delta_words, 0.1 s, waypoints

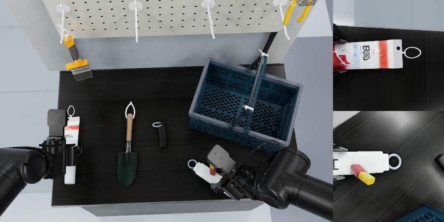R 158 1160 210, -29 94 20, 57 0 82, 36. L -297 1165 306, -1 94 34, 100 0 4, 41. Camera 1186, 0 94 35, 100 0 0

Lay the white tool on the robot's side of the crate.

R right 1 down 6 near 3 tipaway 0 open 21 L left 1 down 5 near 1 tipaway 0 open 22
